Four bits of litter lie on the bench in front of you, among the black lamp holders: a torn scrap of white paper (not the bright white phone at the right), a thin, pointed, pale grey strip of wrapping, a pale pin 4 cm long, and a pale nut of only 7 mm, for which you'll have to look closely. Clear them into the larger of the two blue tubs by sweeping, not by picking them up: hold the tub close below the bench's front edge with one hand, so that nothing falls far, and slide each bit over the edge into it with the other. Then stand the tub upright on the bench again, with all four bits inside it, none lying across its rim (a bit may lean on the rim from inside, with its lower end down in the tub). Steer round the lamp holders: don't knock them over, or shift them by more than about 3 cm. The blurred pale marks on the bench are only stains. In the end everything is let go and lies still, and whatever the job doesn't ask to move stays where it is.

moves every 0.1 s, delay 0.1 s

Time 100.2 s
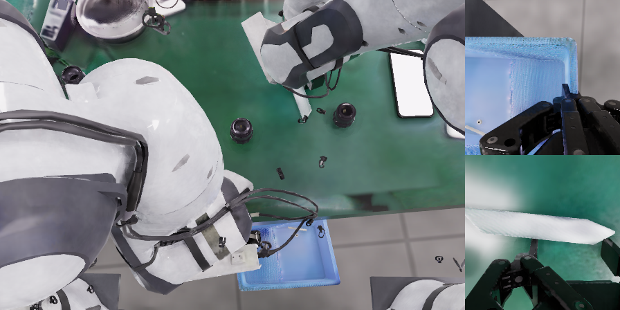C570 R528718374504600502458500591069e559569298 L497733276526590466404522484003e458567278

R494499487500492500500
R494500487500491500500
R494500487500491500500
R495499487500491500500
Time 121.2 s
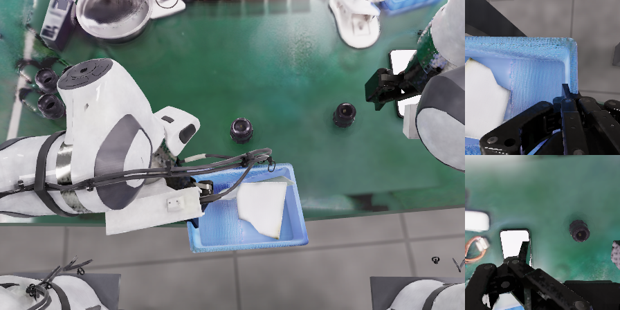C570 R563665330500600508400500501086e604559219 L476694291527591468404522483003e416550241

R513494506 L481498524499502500497
R511495506 L481498523
R507497503e506501502 L480498523
R502500501e507501502 L478499522499502500497
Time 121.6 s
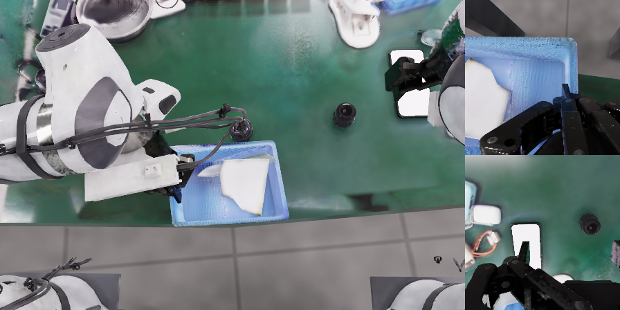C570 R569662332500600508400500501086e604560218 L468693302526591467404522485003e417550245

L478500520
L479500521499502500497
L479500523
L479499521499502500497
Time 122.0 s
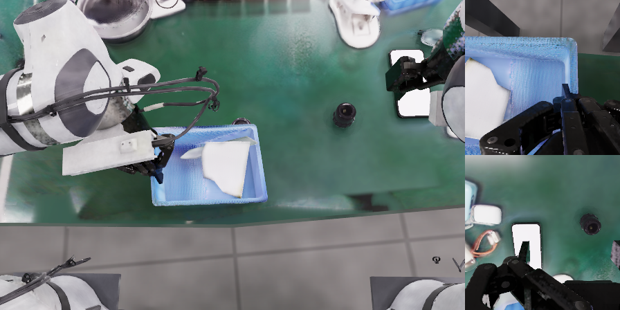C570 R569662332500600508400500500086e605560218 L460692310526591467403522486003e417550250

L479500522
L479501524499503501497
L480501523
L480501523
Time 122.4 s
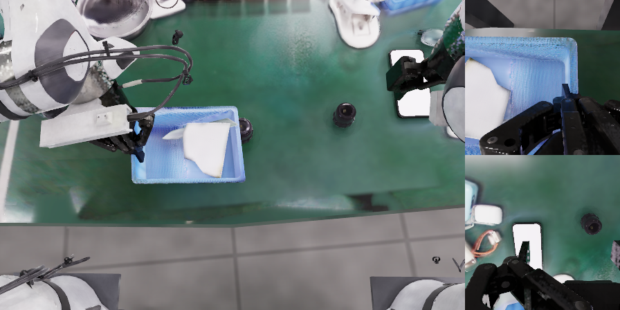C570 R569662332500600508400500501086e606560218 L451692320525591466403522489003e418550257

L480500524500502500497
L480501523
L482502524499502500497
L482502526
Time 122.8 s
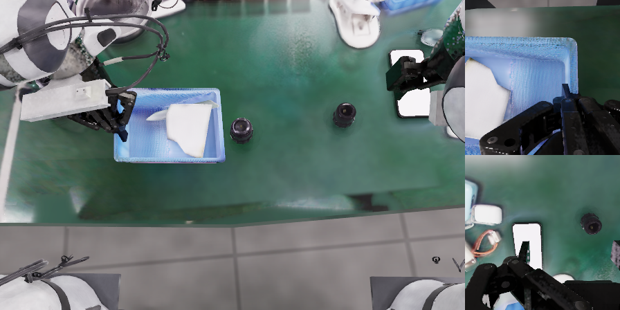C570 R569662332500600509400500501086e606560218 L443693329524591466403522491003e417551265

L482502525498502500497
L482504524498503500497
L483506526
L485506522500502500497
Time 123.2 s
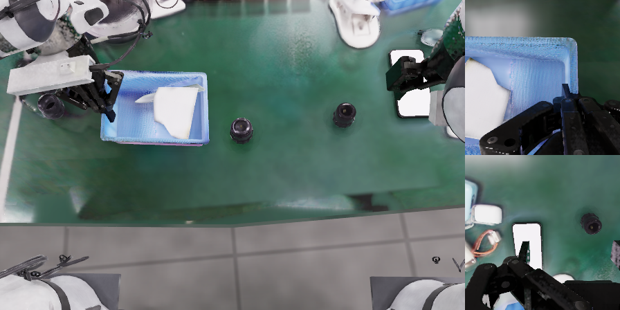C570 R569662332500600509400500501086e606560218 L436694340523590464403522494003e418553274

L489512514
Re505501501 L493518509
Re506501501 L496516507
L498515504
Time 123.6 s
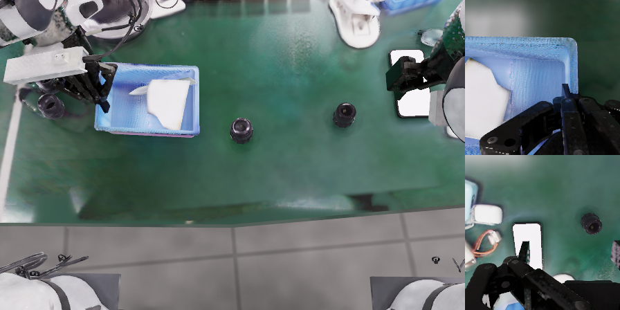C570 R569662332500600509400500501086e606560219 L431699346523590464403522495003e418556282

L500512500
L499515499
L500514500
L500507501
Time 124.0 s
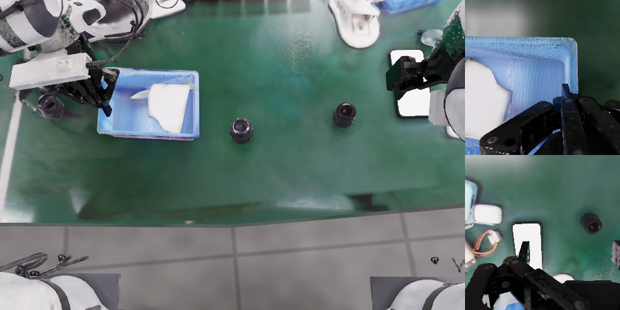C570 R569662332500600509400500501086e607560219 L431705346523590464403523495003e418558287

L500505501
L500507500
L500510500
L500510500
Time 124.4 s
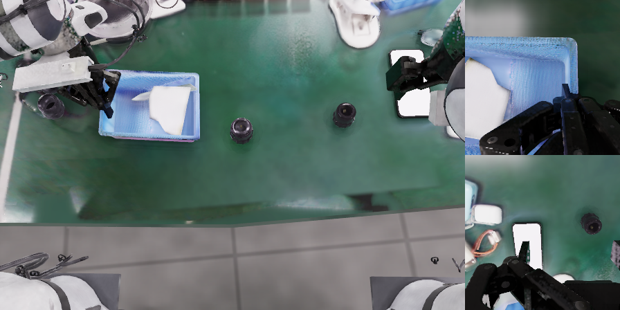C570 R569662332500600509400500501086e607560219 L431707346523590464403523495003e418559288

L500508501
L500505501
L500503501
hold
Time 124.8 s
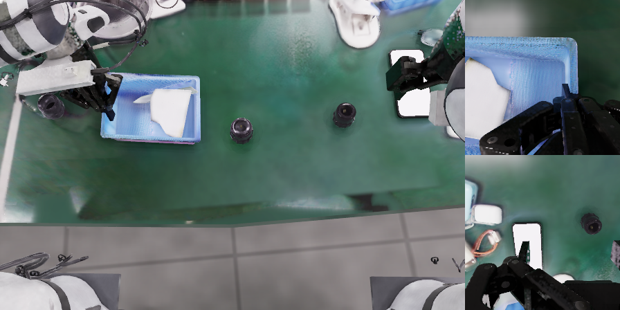C570 R569662332500600509400500501086e607560219 L431709346523590464403523495003e419560291

hold
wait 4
L500501500
L500503500
L500503500500500500517
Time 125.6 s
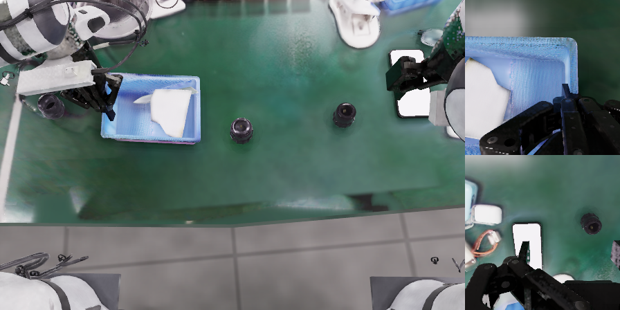C570 R569662332500600509400500501086e607560219 L431710346523590464403523495003e419560291

L500502500500500501517
L500501500500500501533
L499500500500500500523
L496490503500500500517
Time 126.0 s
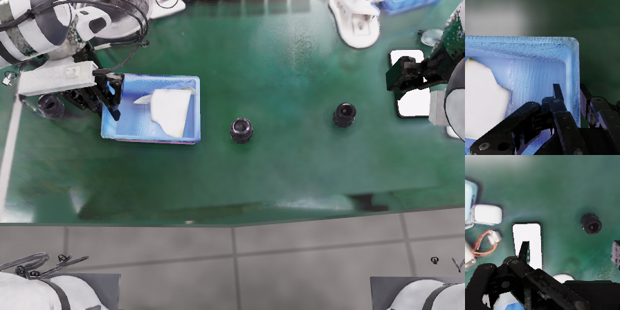C570 R569662332500600509400500501086e607560219 L431710346523590464403522495027e419560291

L495481507500500500507
L494469509499500500508
L493466509499500501506
L494461507499500501522
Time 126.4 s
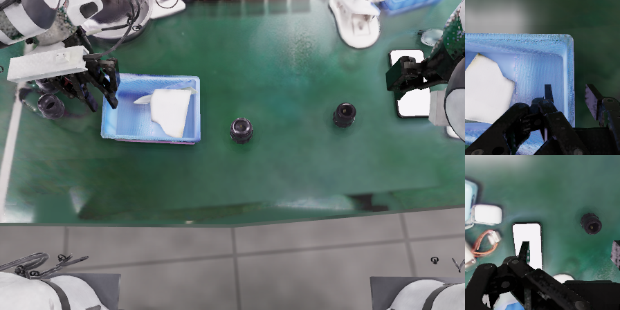C570 R569662332500600509400500501086e607560219 L429701350523590464403523495042e418558287

L497456504500500500518
L498453502500500500533
L497454502500500501523
L498467502499500501522
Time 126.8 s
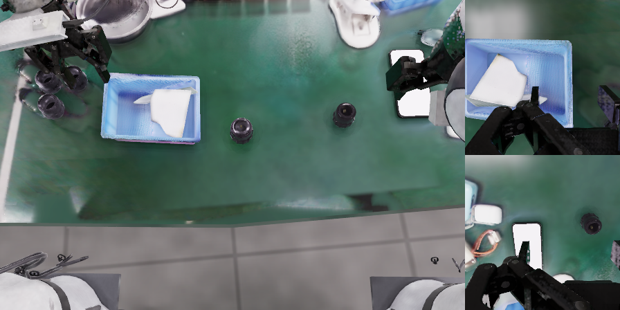C570 R569662332500600509400500501086e607560219 L428683352523590464403523495070e416554278

L499477501499500501513
L499491499499500500508
L499497499
hold
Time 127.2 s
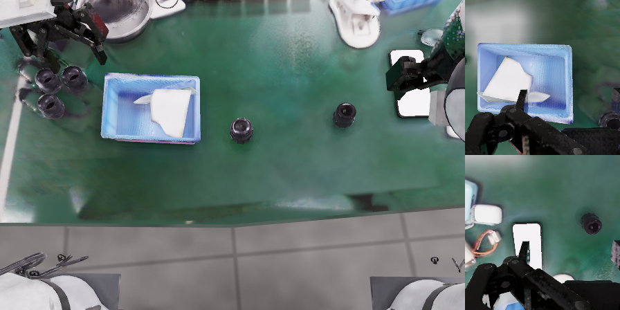C570 R569662332500600509400500501086e607560219 L428675353523590463403523495088e416553274

hold
hold
hold
hold
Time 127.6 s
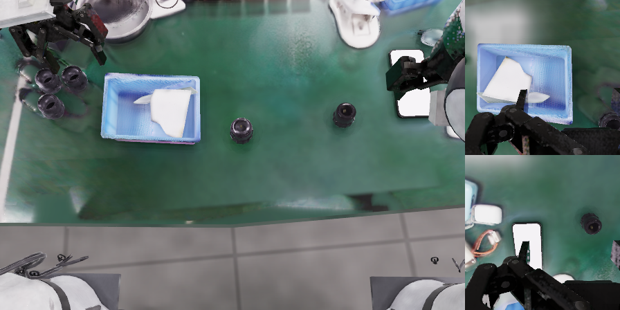C570 R569662332500600509400500501086e607560219 L428675353523590463403523495087e416553274

hold
hold
hold
hold
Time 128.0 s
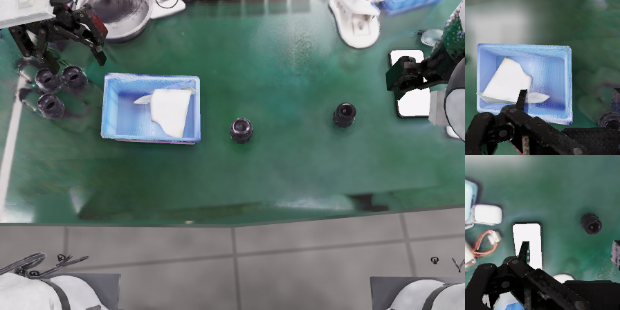C570 R569662332500600509400500501086e607560219 L428675353523590463403523495087e416553274

hold
hold
hold
hold
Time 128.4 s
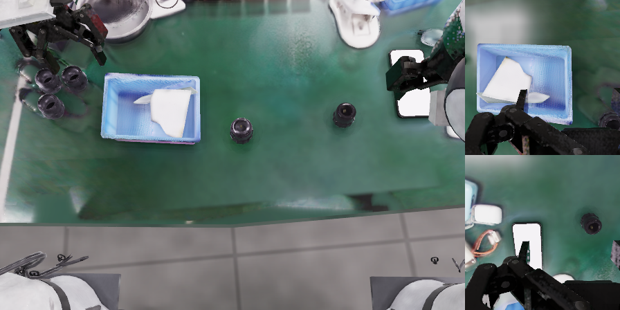C570 R569662332500600509400500501086e607560219 L428675353523590463403523495087e416553274

done
